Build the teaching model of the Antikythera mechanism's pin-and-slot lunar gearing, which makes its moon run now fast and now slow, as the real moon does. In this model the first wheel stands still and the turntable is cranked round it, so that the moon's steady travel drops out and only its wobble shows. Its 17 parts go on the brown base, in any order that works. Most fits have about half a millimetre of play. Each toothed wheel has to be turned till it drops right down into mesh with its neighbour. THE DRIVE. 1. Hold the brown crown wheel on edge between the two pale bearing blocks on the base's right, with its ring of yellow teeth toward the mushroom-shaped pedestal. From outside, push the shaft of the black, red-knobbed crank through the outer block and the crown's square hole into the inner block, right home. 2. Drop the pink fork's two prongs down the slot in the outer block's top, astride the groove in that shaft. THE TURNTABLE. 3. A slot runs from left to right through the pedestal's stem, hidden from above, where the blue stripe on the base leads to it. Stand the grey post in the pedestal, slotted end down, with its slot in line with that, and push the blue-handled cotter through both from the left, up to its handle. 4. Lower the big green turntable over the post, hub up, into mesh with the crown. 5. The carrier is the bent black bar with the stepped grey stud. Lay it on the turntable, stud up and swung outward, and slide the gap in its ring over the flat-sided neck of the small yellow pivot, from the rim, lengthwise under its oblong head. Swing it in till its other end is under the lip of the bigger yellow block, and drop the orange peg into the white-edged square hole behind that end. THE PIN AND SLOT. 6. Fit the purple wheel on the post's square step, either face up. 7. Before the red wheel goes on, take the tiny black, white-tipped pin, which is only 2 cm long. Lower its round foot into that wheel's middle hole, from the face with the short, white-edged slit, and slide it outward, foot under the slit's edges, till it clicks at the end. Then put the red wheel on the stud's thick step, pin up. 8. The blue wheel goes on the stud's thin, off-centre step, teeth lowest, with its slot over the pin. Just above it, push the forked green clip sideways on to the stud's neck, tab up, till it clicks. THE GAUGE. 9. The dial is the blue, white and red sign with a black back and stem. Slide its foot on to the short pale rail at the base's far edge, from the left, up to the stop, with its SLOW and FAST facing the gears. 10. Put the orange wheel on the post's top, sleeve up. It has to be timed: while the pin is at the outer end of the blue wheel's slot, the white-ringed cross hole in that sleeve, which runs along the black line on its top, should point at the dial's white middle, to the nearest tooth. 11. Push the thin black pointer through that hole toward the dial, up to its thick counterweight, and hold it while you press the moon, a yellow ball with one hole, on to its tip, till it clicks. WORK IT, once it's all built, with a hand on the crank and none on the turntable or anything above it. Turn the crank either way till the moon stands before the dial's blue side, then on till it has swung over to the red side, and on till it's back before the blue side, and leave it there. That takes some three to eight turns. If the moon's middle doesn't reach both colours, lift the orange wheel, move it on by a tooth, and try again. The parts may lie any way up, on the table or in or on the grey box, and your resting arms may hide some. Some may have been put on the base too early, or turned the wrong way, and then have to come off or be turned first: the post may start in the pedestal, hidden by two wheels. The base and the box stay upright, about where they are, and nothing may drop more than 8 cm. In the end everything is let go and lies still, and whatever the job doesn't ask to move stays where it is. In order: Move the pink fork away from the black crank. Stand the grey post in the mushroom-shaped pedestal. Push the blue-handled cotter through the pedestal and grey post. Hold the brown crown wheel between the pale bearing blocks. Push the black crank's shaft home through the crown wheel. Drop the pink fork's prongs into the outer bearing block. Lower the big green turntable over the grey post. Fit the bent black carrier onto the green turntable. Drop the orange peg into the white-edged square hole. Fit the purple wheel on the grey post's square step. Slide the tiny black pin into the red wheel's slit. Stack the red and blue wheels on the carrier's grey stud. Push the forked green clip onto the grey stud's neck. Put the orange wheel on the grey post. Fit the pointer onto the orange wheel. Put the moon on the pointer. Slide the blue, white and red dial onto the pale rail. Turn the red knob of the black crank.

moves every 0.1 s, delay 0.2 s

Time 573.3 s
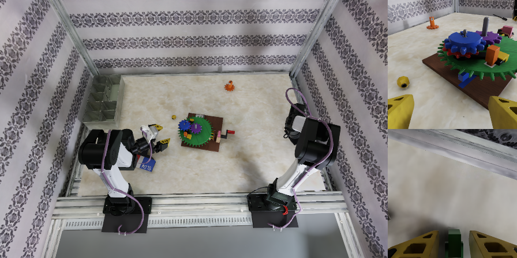C560 R626739370548586516534499406025 L465719366582518555555503417065

hold
hold
R500500499500500500487
R500500500500500500487
R500500500500500500491
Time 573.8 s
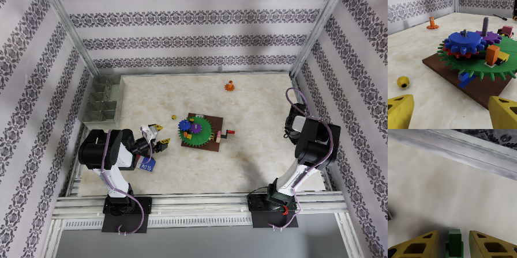C560 R626739370548586516534499406019 L465719366582518555555503417065

hold
hold
hold
hold
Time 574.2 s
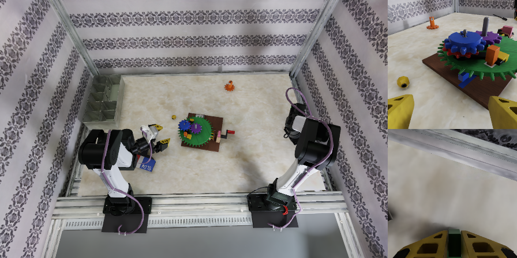C560 R626738370548586516534499406010 L465719366582518555555503417065

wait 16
R500501500500500500491
R500501500500500500491
R500501500500500500492
R500501500500500500492
